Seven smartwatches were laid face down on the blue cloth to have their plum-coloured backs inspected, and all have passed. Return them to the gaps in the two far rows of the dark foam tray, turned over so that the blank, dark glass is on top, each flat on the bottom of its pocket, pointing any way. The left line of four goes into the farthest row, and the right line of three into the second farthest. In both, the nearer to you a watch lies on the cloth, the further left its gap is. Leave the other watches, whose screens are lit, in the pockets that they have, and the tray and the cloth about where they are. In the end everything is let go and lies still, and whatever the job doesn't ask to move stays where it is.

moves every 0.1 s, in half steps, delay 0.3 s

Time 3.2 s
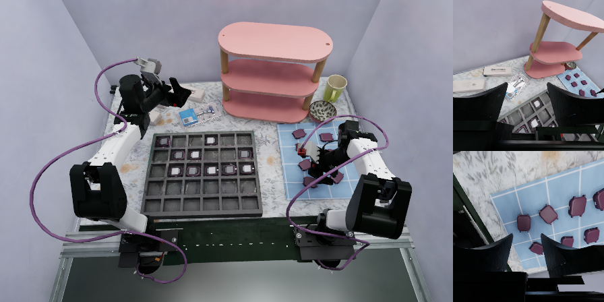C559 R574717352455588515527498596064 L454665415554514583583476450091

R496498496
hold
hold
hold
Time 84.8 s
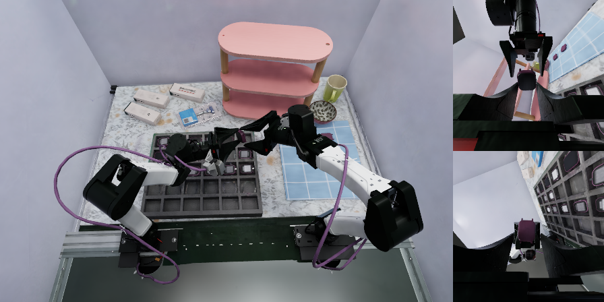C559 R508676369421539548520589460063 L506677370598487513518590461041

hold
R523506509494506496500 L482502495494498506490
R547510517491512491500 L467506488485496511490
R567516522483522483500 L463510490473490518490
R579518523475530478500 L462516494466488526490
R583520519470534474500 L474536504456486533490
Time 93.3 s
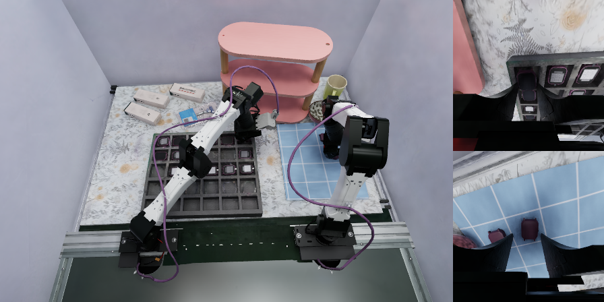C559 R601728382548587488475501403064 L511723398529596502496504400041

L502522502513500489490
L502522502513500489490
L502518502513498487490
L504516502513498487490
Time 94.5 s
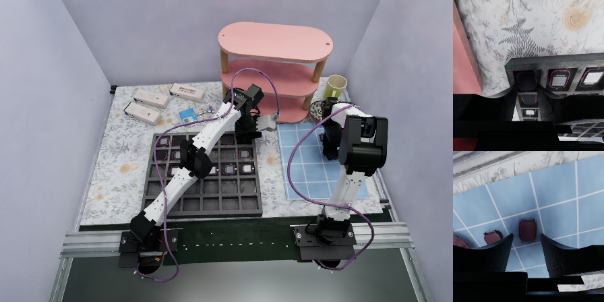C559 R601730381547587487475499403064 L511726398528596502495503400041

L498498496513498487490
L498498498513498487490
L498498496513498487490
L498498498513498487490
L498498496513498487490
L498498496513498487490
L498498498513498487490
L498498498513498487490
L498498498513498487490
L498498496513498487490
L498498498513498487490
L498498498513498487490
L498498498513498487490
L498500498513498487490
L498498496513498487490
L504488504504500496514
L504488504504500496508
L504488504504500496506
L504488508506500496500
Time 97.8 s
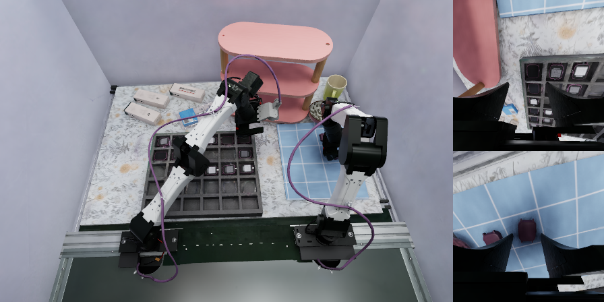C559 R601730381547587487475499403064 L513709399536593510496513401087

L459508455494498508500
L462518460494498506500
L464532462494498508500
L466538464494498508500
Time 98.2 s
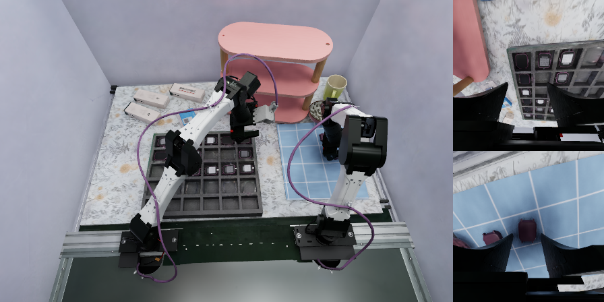C559 R601730381547587487475499403064 L507705393531595505495506400090

L464548462489498509500
L459554455487498511500
L459554455487498511500
L457554453487498511500
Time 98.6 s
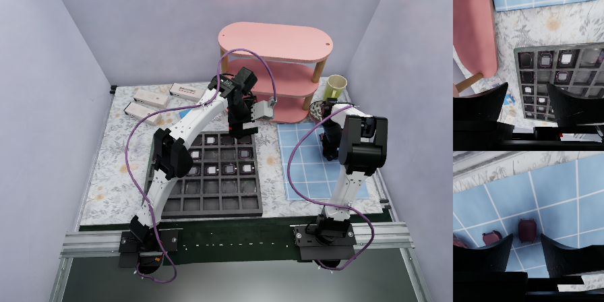C559 R601730381547587487475499403064 L507698393537592512496514401090

L457556453487498513500
L459564455483498515500
L459572455481498517500
L459582455479498521500
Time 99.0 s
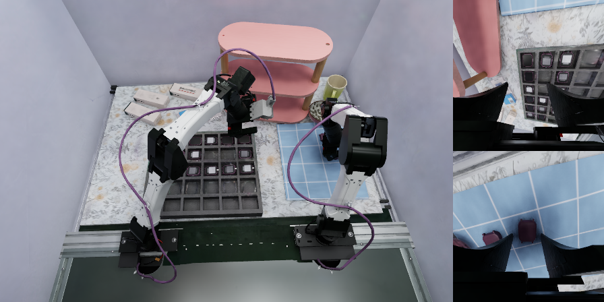C559 R601730381547587487475499403064 L507695393541590516496519402090

L457584453477498521500
L455584451477498523500
L455584451477498521500
L459580455477498521500
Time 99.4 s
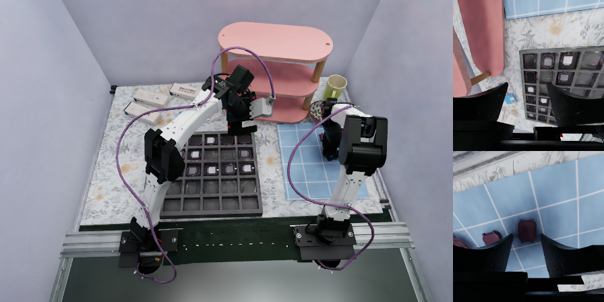C559 R601730381547587487475499403064 L507693393543589518497521402090

L464578460479500519500
L470576466479500519500
L472574468481500517500
L476562474483500515500
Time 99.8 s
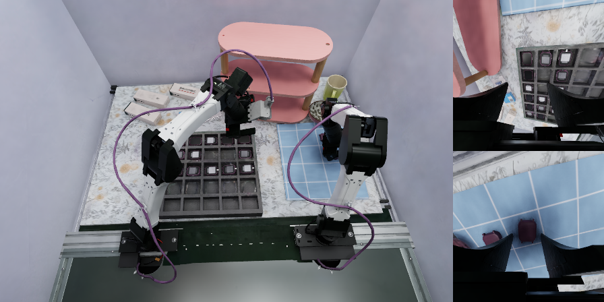C559 R601730381547587487475499403064 L505694391541590517497520402090

L481550479485500513500
L487530485492500507500
L491522489494500506500
L493522490494500506500
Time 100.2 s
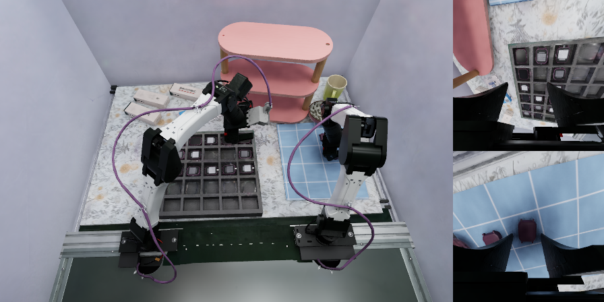C559 R601730381547587487475499403064 L503700389537592512496515401090

L496508496
hold
hold
R500500500500500500465
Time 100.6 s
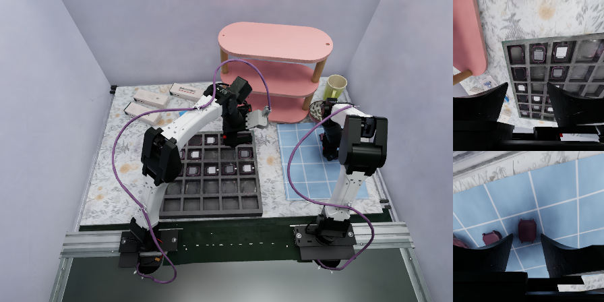C559 R601730381547587487475499403064 L502703387535593509496512401090

R500500500500500500465
R500500500500500500474
R500500500500500500490
R500500500500500500490
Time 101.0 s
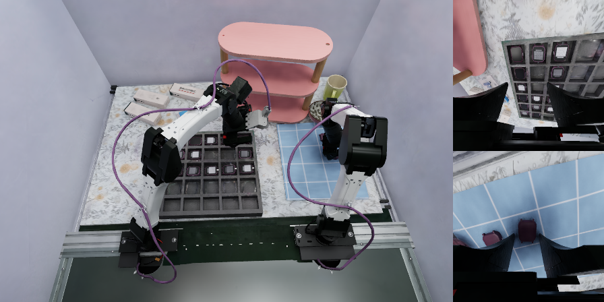C559 R601730381547587487475499403047 L502703387534593509496511401090

R500500500500500500490
R494474500502498502490 L498490498507502490500
R488450501504496504490 L495480492513504479500
R476434501511488517490 L487470485520506471500
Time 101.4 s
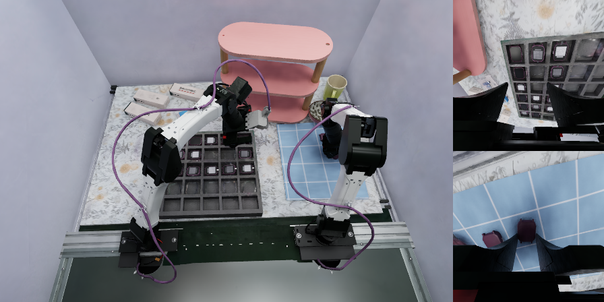C559 R601730381547587487475499403040 L501703387534594509496511401090

R466416504520482527490 L491446485527510460500
R455406511530474536490 L502424494535512450500
R445410507530470540490 L504426500537514448500
R440426498525468542490 L500438498535514452500
R436438496523468544490 L502446494535516454500
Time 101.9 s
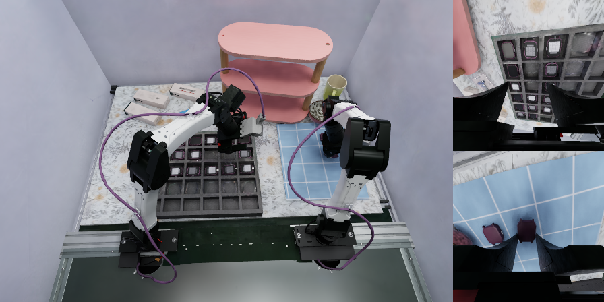C559 R597725380541591492479501402040 L497703381540591511494514401090

R428440496523466544490 L500448492535516454500
R422436497525466544490 L501448488535516454500
R416432499527464544490 L499442488537518454500
R412432499527464544490 L501440488537518454500
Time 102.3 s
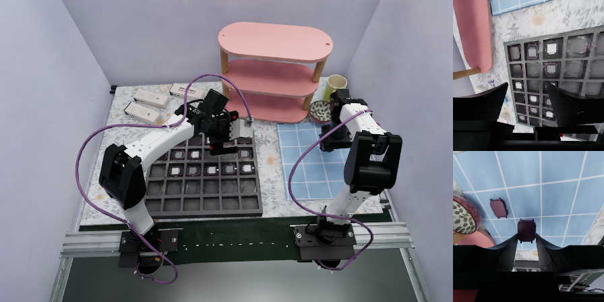C559 R589714380523597508492510401040 L494697377556581520494528404090

R406434498529464544490 L501442488539518456500
R400434498529464544490 L501446486537520458500
R424448499522472533490 L506456492530516466500
R422446503524470534490 L506456492530516468500
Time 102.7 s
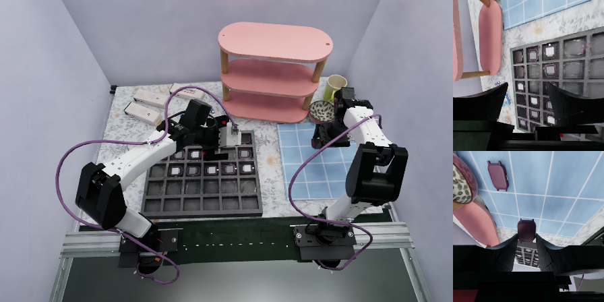C559 R578707379502598519503519402040 L491693373569567527495541409090

R418444503526468534490 L505458490532516468500
R432450504524474530490 L501468490526514474500
R422442503528472532490 L499462488530516470500
R417438507532470534490 L503454488532516468500
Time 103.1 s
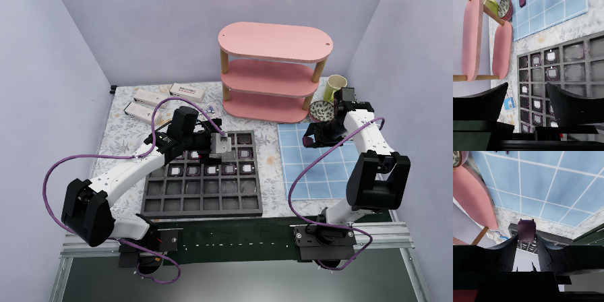C559 R568702378484596525511526404040 L490689370579554530497551414090

R429448510528474528490 L503466488528514474500
R421444507530472532490 L503464486530516472500
R417440507532470534490 L503458486534516470500
R431446508530474530490 L501468490530514476500
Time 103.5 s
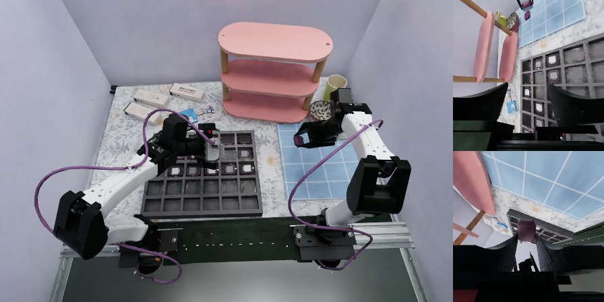C559 R558698376469591528517534408040 L489687367585543530499559419090

R421440507532470534490 L503466488532516474500
R417436507534468536490 L507458488536518472500
R404434502537464542490 L507460486538518468500
R396430498539460544490 L507456484540518468500
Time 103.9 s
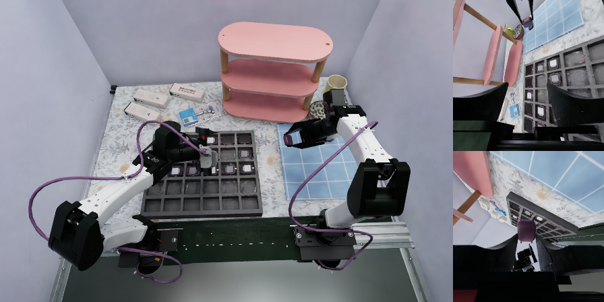C559 R548694375455585529522542412040 L488685365590532530501566425090

R398428498541458547490 L511444489544518467500
R402424502541458549490 L513438491544518467500
R406426500541458549490 L516440495542518469500
R410430498539458550490 L518446497538518470500
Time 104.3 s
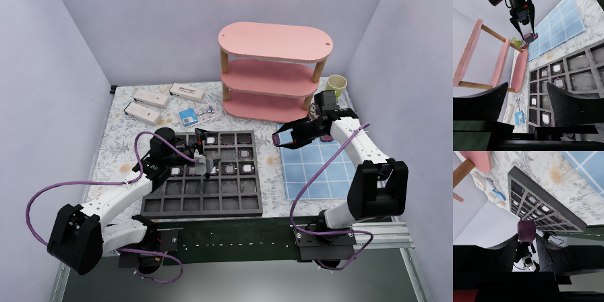C559 R537691374439574528528552419040 L489683364595518527504575434090

R414438497537458550490 L518460501534516474500
R418444497533458550490 L518466499532514474500
R424446493533456548490 L516472499529512478500
R430444492535456548490 L514476499527510480500
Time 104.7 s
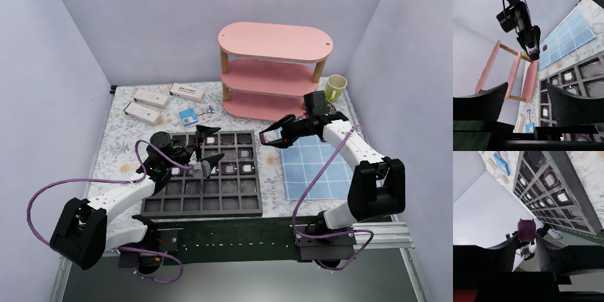C559 R524685373423558524530568433040 L492676364598502521510584447090

R433446486535456548490 L528480506523506483500
R439450482533458546490 L535486510517504489500
R453454483528466538490 L536490508511502491500
R473456490522476529490 L533484512510500493500
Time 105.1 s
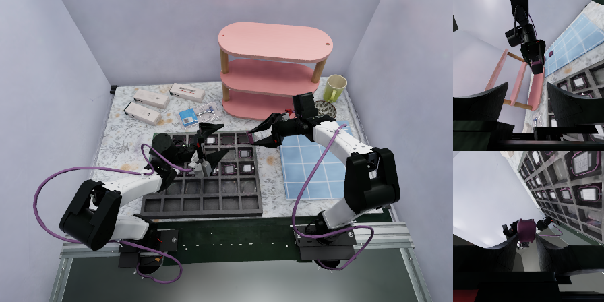C559 R513683372410542515528579445040 L495674366598492516515589456090

R488458493519484521490 L529474520513496491500
R494464496515488517490 L527478522510496493500
R496470494511490513490 L519480517510496493500
R498474494509490511490 L513484515510496493500
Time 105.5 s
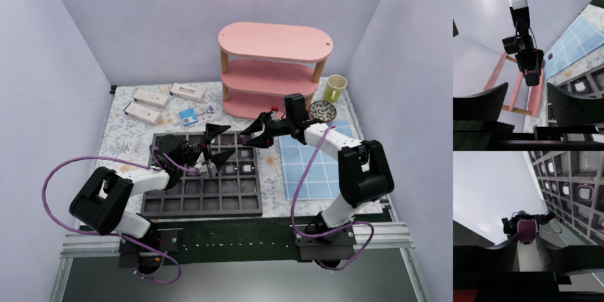C559 R507681370405529506524586454040 L500677366599491513514589456090

R498476494509490511490 L511486511510496493500
R498480496507492508490 L513488511510496493500
R498484498508494506490 L515490511510498493500
R498490502504498504490 L513488513510498493500
